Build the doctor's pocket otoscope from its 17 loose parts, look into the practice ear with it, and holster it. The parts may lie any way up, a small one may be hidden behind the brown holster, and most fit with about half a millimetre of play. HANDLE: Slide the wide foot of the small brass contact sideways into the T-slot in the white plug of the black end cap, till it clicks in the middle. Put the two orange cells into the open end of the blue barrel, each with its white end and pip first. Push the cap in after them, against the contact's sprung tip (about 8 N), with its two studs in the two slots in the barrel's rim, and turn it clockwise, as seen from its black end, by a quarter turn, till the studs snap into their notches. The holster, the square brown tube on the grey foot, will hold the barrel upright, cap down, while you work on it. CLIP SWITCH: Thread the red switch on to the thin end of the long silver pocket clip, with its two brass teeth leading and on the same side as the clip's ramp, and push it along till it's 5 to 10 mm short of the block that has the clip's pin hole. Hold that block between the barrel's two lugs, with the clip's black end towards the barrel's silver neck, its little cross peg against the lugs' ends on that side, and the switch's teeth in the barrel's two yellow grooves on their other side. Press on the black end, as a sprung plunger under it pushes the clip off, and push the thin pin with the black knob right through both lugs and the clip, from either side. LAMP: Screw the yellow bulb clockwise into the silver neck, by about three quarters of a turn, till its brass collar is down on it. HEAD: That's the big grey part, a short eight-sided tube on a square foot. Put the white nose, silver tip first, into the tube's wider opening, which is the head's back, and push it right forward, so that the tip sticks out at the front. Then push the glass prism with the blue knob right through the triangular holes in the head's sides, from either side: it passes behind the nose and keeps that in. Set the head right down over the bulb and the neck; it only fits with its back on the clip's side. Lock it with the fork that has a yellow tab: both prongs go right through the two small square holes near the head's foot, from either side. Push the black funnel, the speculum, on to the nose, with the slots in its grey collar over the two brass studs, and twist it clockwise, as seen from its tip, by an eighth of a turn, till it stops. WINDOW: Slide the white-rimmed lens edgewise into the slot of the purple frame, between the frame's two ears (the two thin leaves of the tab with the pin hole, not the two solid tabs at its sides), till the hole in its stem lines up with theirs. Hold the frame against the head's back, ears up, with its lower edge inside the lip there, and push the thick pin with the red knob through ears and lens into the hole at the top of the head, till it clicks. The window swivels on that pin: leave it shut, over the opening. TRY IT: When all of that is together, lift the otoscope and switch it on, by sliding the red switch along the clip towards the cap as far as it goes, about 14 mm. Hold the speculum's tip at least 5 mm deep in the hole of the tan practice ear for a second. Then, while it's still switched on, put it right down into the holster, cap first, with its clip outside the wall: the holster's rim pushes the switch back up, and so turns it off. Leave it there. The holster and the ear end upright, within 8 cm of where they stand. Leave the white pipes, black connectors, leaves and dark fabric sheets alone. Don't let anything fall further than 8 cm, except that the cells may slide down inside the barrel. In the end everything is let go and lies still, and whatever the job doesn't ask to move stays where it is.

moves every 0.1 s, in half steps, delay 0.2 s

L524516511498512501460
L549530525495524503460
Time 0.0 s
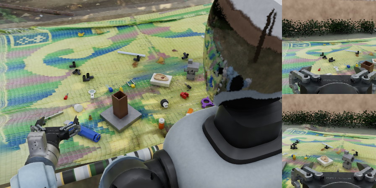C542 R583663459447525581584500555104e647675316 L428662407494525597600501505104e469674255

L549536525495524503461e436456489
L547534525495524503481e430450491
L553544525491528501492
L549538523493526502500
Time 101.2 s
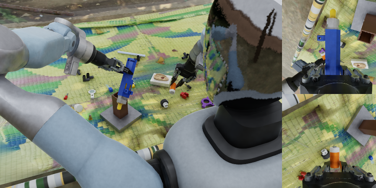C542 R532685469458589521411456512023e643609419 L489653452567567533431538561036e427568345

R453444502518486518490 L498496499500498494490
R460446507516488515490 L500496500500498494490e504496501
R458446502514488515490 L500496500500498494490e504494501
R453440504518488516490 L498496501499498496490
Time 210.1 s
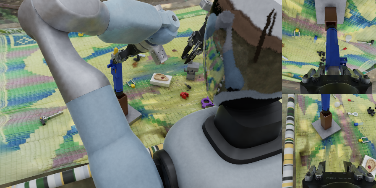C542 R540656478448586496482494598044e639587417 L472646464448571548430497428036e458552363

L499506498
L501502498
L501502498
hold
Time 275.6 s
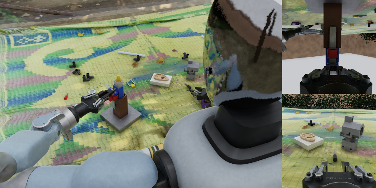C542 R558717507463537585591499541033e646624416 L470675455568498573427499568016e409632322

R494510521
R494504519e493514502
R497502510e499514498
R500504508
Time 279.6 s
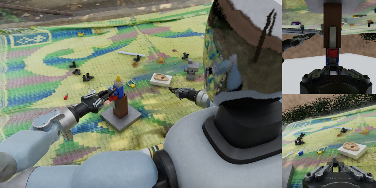C542 R528699486443535574582526551012e649627413 L470675455568498573427499568016e409632322

R465482464497494510490
R466486462495494509490
R459482456494496513490
R446476444493494515490e494528498
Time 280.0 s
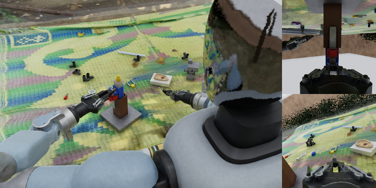C542 R521696478438533571578534553012e648628414 L470675455568498573427499568016e409632322

R466486462495496509490e500524494
R467486465495496511490
R459482456492496512490
R448476444491494514490
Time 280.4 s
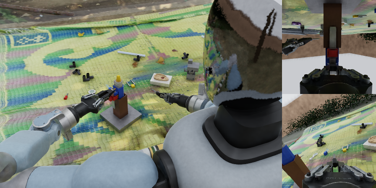C542 R512692469433530568573543553012e647632414 L470675455568498573427499568016e409632322

R467484465495496509490
R469486465495496509490e495530494
R459482456494496513490e492538493
R449478442491496516490
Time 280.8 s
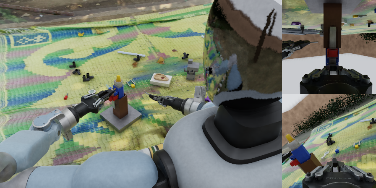C542 R505689462429528564568550553012e644634415 L470675455568498573427499568016e409632322

R469486463495498509490
R469484465495496509490
R460482459492496512490e485538493
R456480453492496512490e482546490
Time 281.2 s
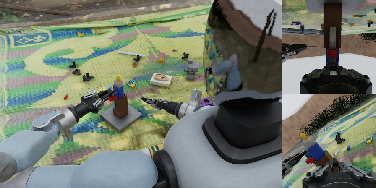C542 R497685453425524562562558552012e641641415 L470675455568498573427499568016e409632322

R460484459493498510490
R462484465495496511490
R465484470495496509490
R474490477496498507490e487538488
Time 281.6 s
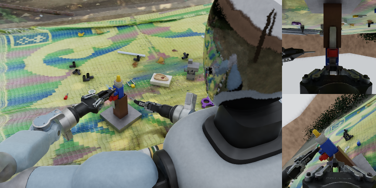C542 R489681445422521558556566551012e637648414 L470675455568498573427499568016e409632322

R485492487e495536482
R490500499
R484496505499500502490
R483496507
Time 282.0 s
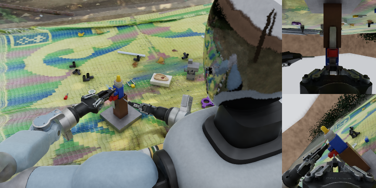C542 R484680441420519557552569550012e635653413 L470675455568498573427499568016e409632322

R486496506499500502490
R486494506e490522491
R486494506499500502490e491524489
R488498507
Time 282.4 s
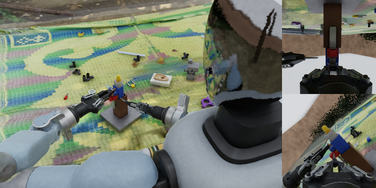C542 R481679442419519556551570550012e632655413 L470675455568498573427499568016e409632322

R493500504
hold
hold
hold
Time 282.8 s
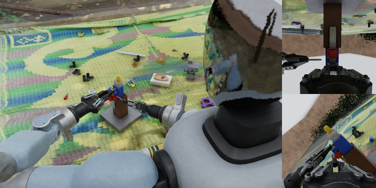C542 R479679442419518556550571550012e630658412 L470675455568498573427499568016e409632322

hold
R496498505498500501490
R493496510497500503490
R493492510
R498494506
R499496502
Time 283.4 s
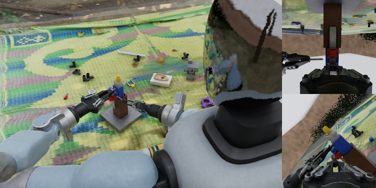C542 R478679443419519556550572548012e630658412 L470675455568498573427499568016e409632322

Re502506494
hold
hold
hold
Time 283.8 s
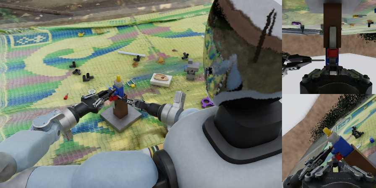C542 R478678444419518556550572549012e630659412 L470675455568498573427499568016e409632322

hold
R498500499
R496498501500502500490
R496498501
R498500501
R499500504
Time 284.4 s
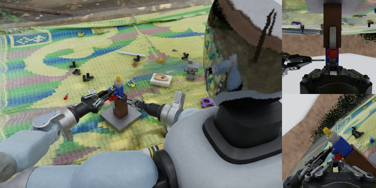C542 R477678444419518556550572548012e629659412 L470675455568498573427499568016e409632322

R498500506
R499498504
R497498503e498510493
R497498503e498510493
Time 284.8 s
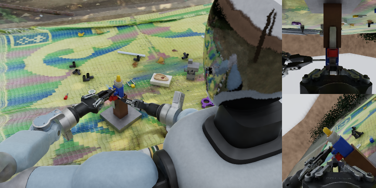C542 R477678445420518557550572548012e629660412 L470675455568498573427499568016e409632322

R499502504
R497502503
R495500503
R493500508
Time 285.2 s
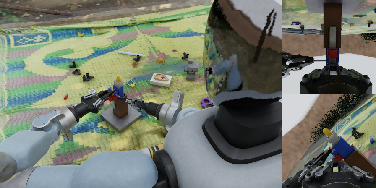C542 R476678445420518557550572548012e628661411 L470675455568498573427499568016e409632322

R491500510
R491500508
R491500508
R491500510
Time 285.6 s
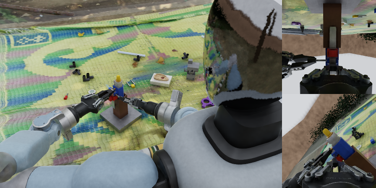C542 R475678447420518557550572548012e627661412 L470675455568498573427499568016e409632322

R491500508
R491500508
R491500510
R491500508
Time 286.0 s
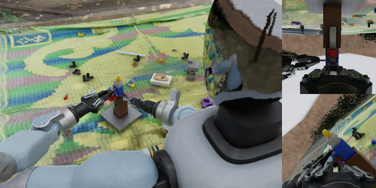C542 R473678448420518557550572548012e626662412 L470675455568498573427499568016e409632322

R491500508
R491500510
R491500508
R491500508
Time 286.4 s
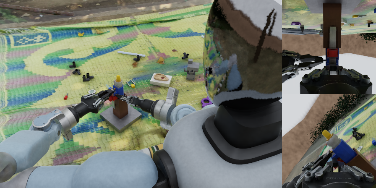C542 R472678450420518557550572548012e624662413 L470675455568498573427499568016e409632322

R489500509
R491500508
R495500503e495508496
R500500500
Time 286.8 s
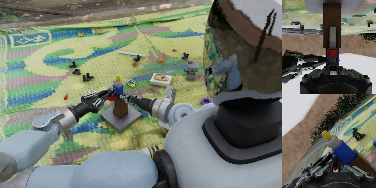C542 R470678451420518557550572548012e623662414 L470675455568498574426499568016e409632322

hold
hold
hold
hold
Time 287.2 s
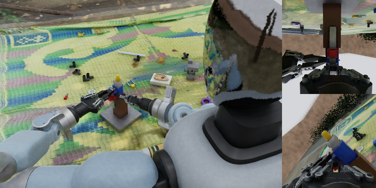C542 R470678451420518557550572548012e623663413 L470675455568498574426498568016e409632322

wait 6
R499500502500500500514
R499500502500500500509
R499500502500500500507
hold
hold
hold
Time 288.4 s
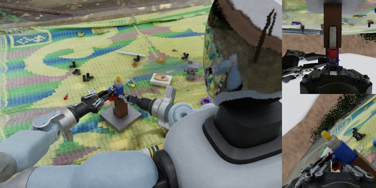C542 R470678452420518557550572548021e623663413 L470675455568498573427498568016e409632322

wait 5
L500500500
hold
hold
hold
hold
L500500500500500500514
L500500500500500500509
L500500500500500500507
hold
hold
hold
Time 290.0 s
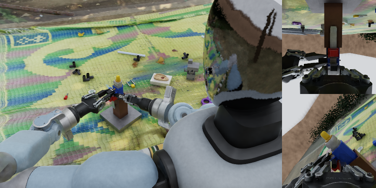C542 R470678452420518557550572548021e623663413 L471675455568498573427498568024e409632322

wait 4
R517496486500500500540
R535494475500500500540
R548498473501500498531
R552506474500500494512
R562510490501502490500
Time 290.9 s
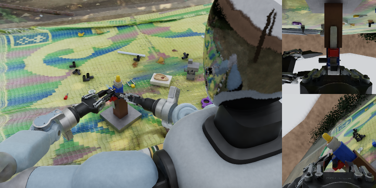C542 R474676449420517557550572549055e627661412 L471675455568498573427498568024e409632322

R568512504502502488500e560478475
R560514510502500488500e551482476
R558512516502502488500
R563514521504502487500
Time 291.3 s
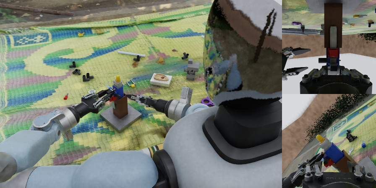C542 R487678449421522558555567550062e638657408 L470675455568498573427498568024e409632322

R568516525503502484500
R545508518501502490500
R543504517503502490500
R557512520502502486500
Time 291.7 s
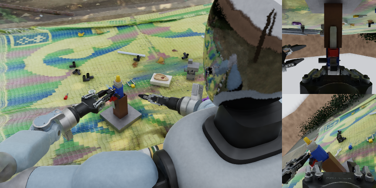C542 R498681453424528559561561550062e646651405 L470675455568498573427498568024e409632322

R570514530503502484500e545470470
R543506517501500490500e528486477
R547510518501502490500
R559514520500504487500
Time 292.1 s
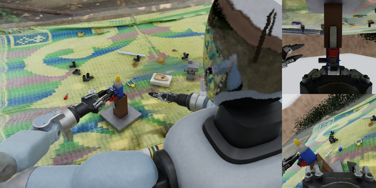C542 R509682458428533561567553551062e654644401 L470675455568498573427498568024e409632322

R571516528501504484500
R543506517501502490500
R545506518501502490500
R558512522500502487500
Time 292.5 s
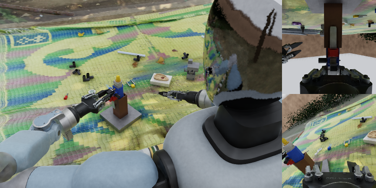C542 R520684462432538562573547551062e660638397 L470675455568498573427498568024e409632322

R570512530500504485500
R546508520501504490500
R546508520499504489500e515488479
R559512525498504487500
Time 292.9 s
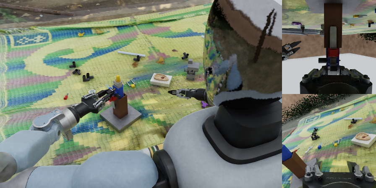C542 R530686466436543563577540550062e665632393 L470675455568498573427498568024e409632322

R574516531500506485500
R549514519499504489500
R547514518499504489500
R560512523498504487500
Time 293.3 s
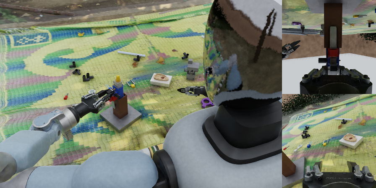C542 R541688471442549565581533548062e668628389 L470675455568498573427498568024e409632322

R574512531498504485500
R547506523499504489500
R548510521499504489500
R559512525497504489500
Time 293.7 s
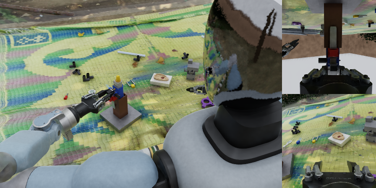C542 R552690475447554566585526546062e671623386 L470675455568498573427498568024e409632322

R575512534498508487500
R550506522499506491500
R547508518499504491500
R559512525498504487500
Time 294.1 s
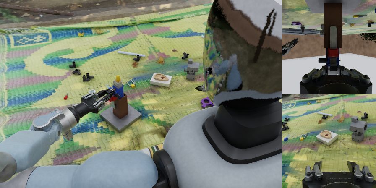C542 R563692480454559566588520543062e672620383 L470675455568498573427498568024e409632322

R575512534496506484500
R550506522499506491500
R550506522499506491500
R560512523495506488500
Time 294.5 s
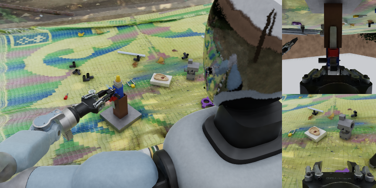C542 R573694484460563566590513541062e673618382 L470675455568498573427498568024e409632322

R574510533496508486500
R550506522499506491500
R550510522498506493500
R559514525497506491500
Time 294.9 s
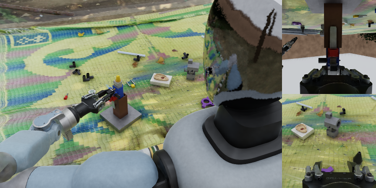C542 R584696489468568566592507537062e673617381 L470675455568498573427498568024e409632322

R570514532496508486500
R549510523497506491500
R525518522
R513528519
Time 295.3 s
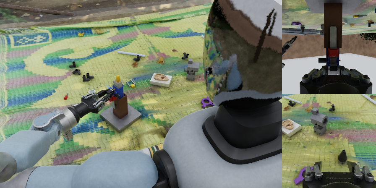C542 R595699494475571566594502534062e673617381 L470675455568498573427498568024e409632322

R510532516499502498500
R514530510e495524509
R510526509e496522505
R511522505496502499500
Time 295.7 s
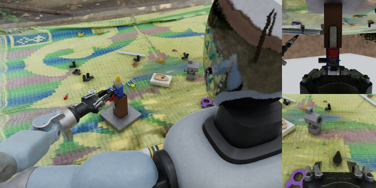C542 R597703498476571566594500533062e672619383 L470675455568498573427498568024e409632322

R507518504
R506514508
R506516508499502498500
R506516506
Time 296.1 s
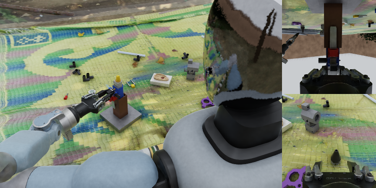C542 R598706499477572565594500533062e672622384 L470675455568498573427498568024e409632322

R506510502
R506506500
R505504497
R505504497
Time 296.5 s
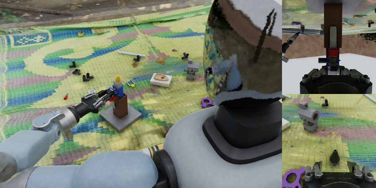C542 R598708501478572565595499532062e671624385 L470675455568498573427498568024e409632322

R505504497
R503506497
R503506497
R502504499
R502504499
R502504499
R502504499
R502504499
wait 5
R498508508500500500487
R495518515501502502487
R492524519501502502490
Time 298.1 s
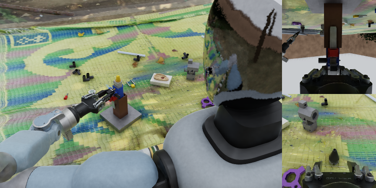C542 R598709501479573565595499532060e671624385 L470675455568498573427498568024e409632322

R495524517
R496514511
R496510511
R494510513
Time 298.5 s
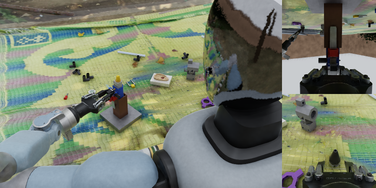C542 R597713504479572566595500531049e669628388 L470675455568498573427498568024e409632322

R494512513499502502500
R499504510
R497502510
R496504511
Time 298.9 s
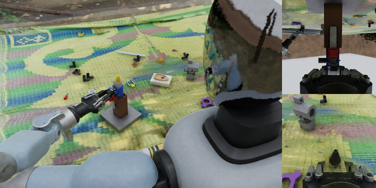C542 R596716506479572566595500530049e667631389 L470675455568498573427498568024e409632322

R496506513
R496506511
R498502508
R499498504
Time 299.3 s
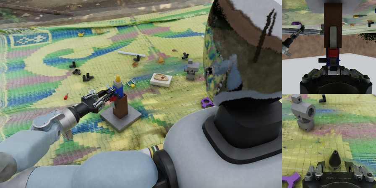C542 R596717507479572566595501530049e666632390 L470675455568498573427498568024e409632322

R499496504
R497496503
R497496503
R497496503
R498496501
hold
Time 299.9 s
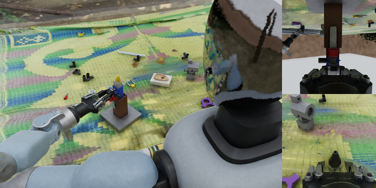C542 R596718508479572566595501530049e666633391 L470675455568498573427498568024e409632322

hold
R500498500500500500460
R500498500500500500460
R500498500500500500462
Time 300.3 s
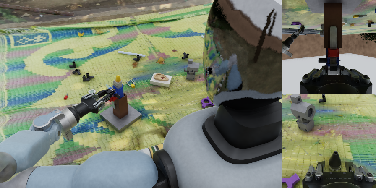C542 R596718508479572566595501530044e666633391 L470675455568498573427498568024e409632322

R499498502500500500470
R499498502500500500470
R500498500502500501470
hold
